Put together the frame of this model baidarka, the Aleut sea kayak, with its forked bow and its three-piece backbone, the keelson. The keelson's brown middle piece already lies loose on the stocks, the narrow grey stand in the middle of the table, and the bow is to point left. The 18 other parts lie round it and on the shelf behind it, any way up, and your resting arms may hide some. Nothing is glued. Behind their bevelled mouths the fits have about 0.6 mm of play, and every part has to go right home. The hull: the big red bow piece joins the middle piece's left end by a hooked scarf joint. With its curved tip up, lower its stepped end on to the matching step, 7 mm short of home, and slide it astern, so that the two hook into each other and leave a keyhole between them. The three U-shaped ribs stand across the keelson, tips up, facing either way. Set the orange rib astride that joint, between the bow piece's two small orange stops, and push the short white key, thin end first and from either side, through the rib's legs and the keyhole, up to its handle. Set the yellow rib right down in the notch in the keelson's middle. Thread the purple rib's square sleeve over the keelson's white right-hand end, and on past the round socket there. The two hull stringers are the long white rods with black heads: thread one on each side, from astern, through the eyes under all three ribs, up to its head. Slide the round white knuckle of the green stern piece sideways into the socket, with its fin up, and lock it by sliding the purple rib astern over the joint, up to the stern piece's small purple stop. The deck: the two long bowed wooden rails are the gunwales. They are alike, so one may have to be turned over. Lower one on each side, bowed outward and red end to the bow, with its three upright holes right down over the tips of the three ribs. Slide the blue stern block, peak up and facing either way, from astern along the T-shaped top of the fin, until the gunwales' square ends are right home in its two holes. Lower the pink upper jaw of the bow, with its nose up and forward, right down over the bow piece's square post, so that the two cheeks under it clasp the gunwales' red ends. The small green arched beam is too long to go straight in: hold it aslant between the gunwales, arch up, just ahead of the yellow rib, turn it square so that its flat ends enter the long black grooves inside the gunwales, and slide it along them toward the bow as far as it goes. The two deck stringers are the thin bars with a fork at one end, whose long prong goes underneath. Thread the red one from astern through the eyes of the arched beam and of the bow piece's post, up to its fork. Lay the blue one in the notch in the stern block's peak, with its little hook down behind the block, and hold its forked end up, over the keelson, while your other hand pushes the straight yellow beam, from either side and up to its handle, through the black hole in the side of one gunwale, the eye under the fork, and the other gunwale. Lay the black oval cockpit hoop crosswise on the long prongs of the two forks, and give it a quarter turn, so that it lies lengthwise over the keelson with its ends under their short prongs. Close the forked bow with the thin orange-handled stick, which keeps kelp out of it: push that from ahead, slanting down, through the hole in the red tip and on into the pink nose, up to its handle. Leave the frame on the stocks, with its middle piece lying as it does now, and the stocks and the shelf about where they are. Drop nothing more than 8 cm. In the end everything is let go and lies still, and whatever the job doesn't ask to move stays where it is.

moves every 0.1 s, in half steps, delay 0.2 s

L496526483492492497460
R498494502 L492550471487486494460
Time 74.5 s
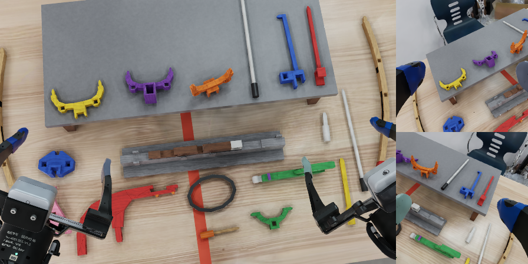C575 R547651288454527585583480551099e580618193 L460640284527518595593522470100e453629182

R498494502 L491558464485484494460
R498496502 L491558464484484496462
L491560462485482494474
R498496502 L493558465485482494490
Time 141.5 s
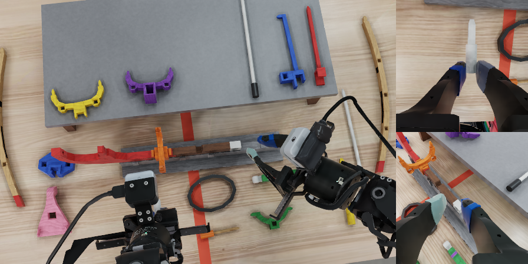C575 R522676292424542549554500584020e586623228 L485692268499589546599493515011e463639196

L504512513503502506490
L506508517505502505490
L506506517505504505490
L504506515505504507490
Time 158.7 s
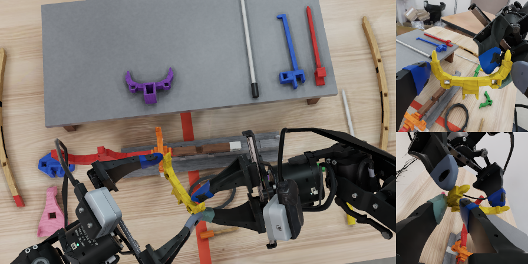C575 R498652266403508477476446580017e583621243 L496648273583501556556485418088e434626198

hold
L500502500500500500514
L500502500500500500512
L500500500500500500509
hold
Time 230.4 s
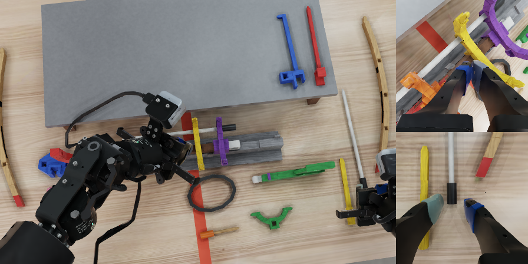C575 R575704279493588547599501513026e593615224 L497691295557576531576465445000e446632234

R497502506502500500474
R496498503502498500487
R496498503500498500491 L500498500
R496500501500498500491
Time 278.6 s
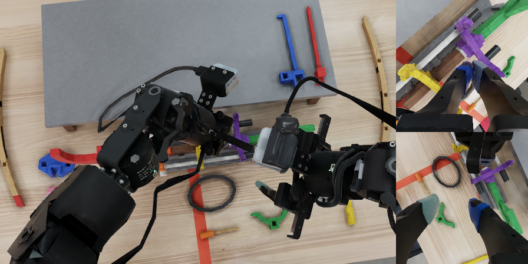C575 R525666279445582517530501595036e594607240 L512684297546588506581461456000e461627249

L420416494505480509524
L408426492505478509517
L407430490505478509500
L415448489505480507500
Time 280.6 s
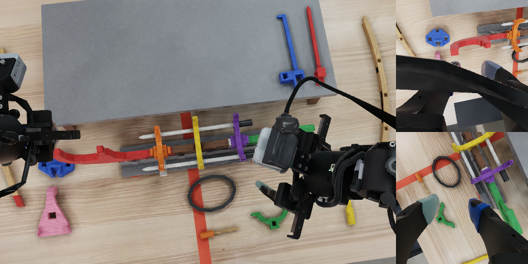C575 R525666279445582517530501595036e594607240 L447655290514595529599484503023e421610225

L443520489501488506500
L423524484501484508500
L451516490499490504500
L459526491499488504500e504514486
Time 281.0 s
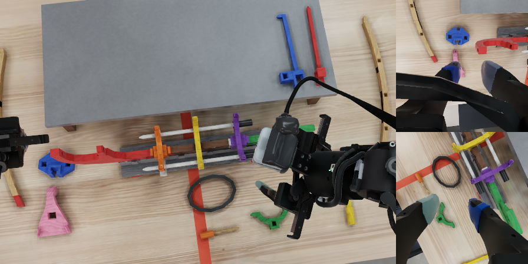C575 R525666279445582517530501595036e594607240 L436657288508595531599488511023e419608220

L457540492501486504500e508522485
L449554485499484504500
L467536490499490504500
L479542493499490504500
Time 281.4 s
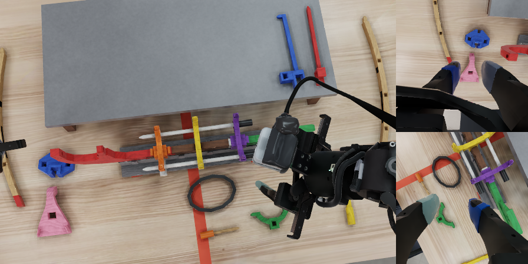C575 R525666279445582517530501595036e594607240 L426663286502595533598491520023e420609217

L482558498501488504500
L479574489499484506500
L487550488497490504500
L489548491497490504500
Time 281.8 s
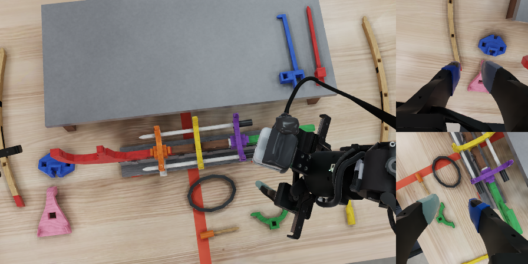C575 R525666279445582517530501595036e594607240 L421673286496594534596495527023e421613216

L486556498501488506500
L491564493499486504500e528538506
L493554491498488502500e524532505
L493540495500490502500
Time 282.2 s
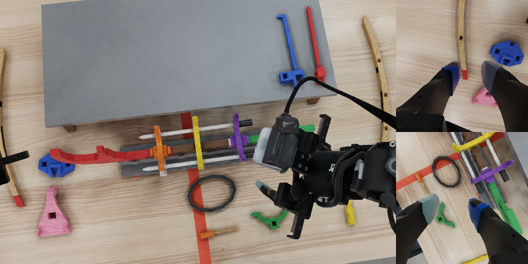C575 R525666279445582517530501595036e594607240 L418683285490594534594498534023e424617217

L490530499500494502500
L496526499
L496522501500498502500
L497514506
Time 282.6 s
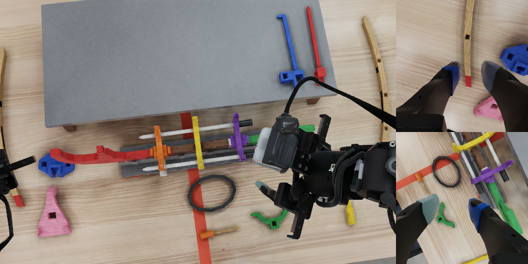C575 R525666279445582517530501595036e594607240 L417692284486594532592500539023e428622218

L497512504500498500500
L497512504
L497512506502498500500
L499510506
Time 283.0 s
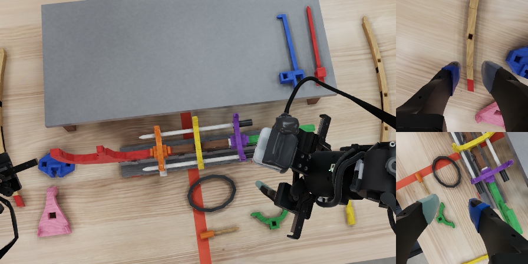C575 R525666279445582517530501595036e594607240 L416695284485594531591501541023e429624219

L499504504
L499500504
L499498504
L499498504
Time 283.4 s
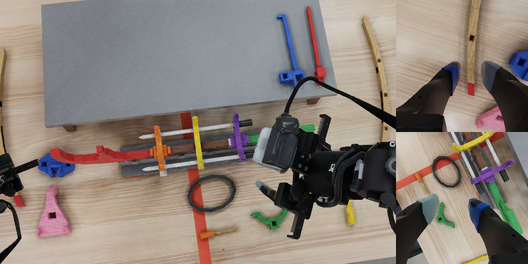C575 R525666279445582517530501595036e594607240 L416697284485594532591501542023e430625220

L499496504
L501496504
L501498504
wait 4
L500514502
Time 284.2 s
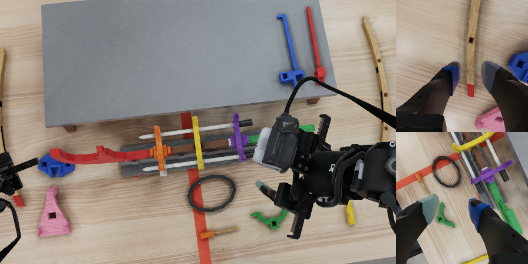C575 R525666279445582517530501595036e594607240 L416697284485593532591500541023e431625221

L499524504
L500526502
L498518502
L498514502
L497514504
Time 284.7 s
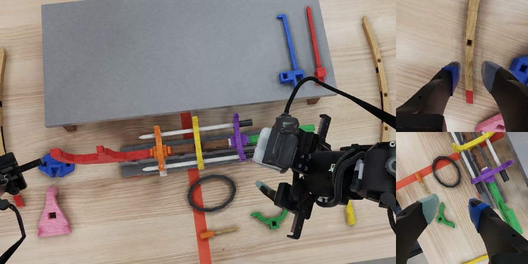C575 R525666279445582517530501595036e594607240 L417701285485594532591500541023e432626223

L497514504
L496514501
L496516501
L496510499500498500476
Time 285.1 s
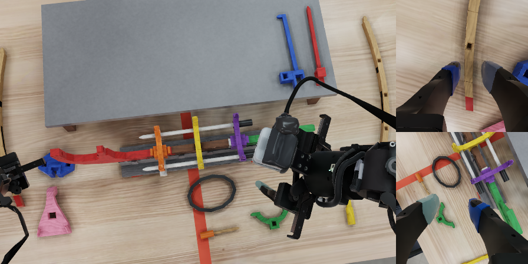C575 R525666279445582517530501595036e594607240 L416703286485593532591500541023e434627225

L498504500500498500476
L498500500500500502489
L498500500500500500491
L498500500500500500491
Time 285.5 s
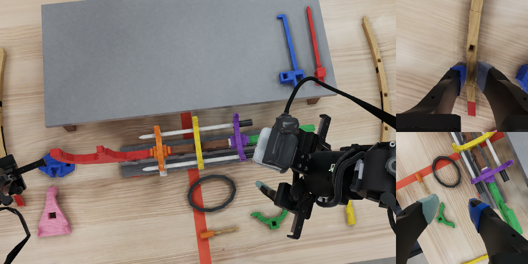C575 R525666279445582517530501595036e594607240 L416705286485594532591500541009e435627225

L498500500500498500491
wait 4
L500466500
L500434498
L507412505504512499491
L516412504504520497491
L527422512507530495491
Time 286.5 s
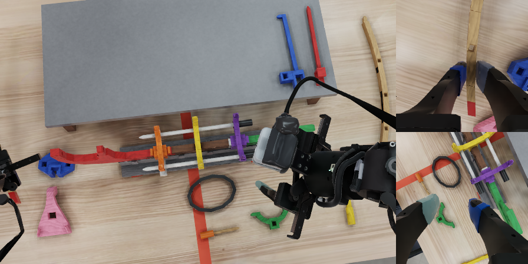C575 R525666279445582517530501595036e594607240 L416697286485593532591500541010e431625223

L530432516507536495491
L538444519505540495491
L539446523507540495491
L542444532507540495491
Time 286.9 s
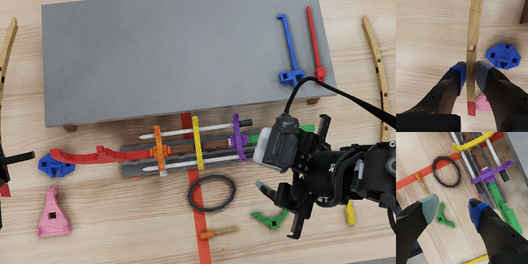C575 R525666279445582517530501595036e594607240 L421683288496593537598496522010e425619219

L544448530504540497491
L550452531506540497491
L555458529506540497491
L559466526504542499491
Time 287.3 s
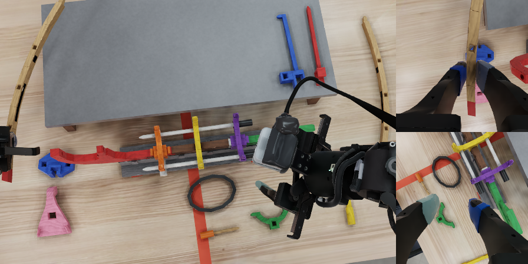C575 R525666279445582517530501595036e594607240 L429672294510591540600492494010e424616221

L565472527504542501491
L568478523504540503491
L570482521504540503491
L572488520502542502491e525516538
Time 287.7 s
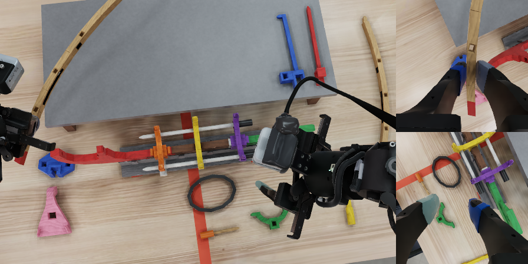C575 R525666279445582517530501595036e594607240 L440666299521590538594492467010e425616227

L570492519502542502491e529514540
L570496517502540502491
L566496517501538506491
L571502511499540506491
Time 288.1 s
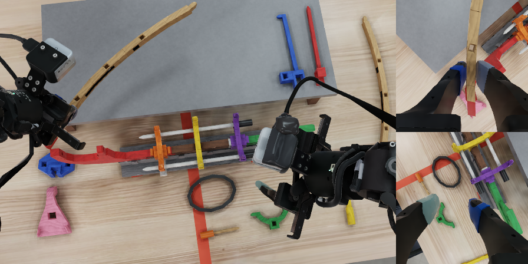C575 R525666279445582517530501595036e594607240 L455664303531590532581493441010e430618234

L571502511501540508491
L566508501501540510491
L568512493499540508491
L551524478499536510491
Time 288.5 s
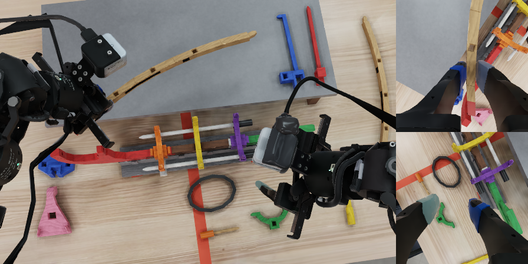C575 R525666279445582517530501595036e594607240 L468665305534591524562497422010e436619242

L534530472499530510491e499492508
L522530471499526508491e491488505
L508528483499516506491
L501524494502506502491
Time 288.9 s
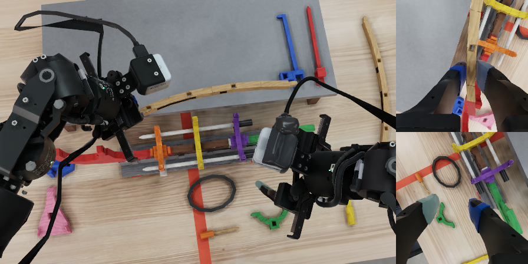C575 R525666279445582517530501595036e594607240 L478670301533593515543499410010e439619245

L499524496
L503522490e495490505
L503522490496504499491e495486507
L498516498
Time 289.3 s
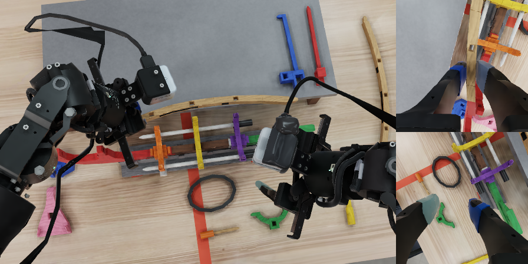C575 R525666279445582517530501595036e594607240 L479674301533593515539501408010e439619246

L496514501
L500516498
L503512494500504500491
L501508494e497492504
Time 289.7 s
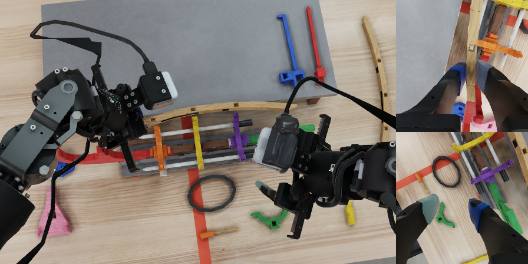C575 R525666279445582517530501595036e594607240 L479677301532594514538501408010e439617247

L501504492e496492503
hold
L496498501
hold
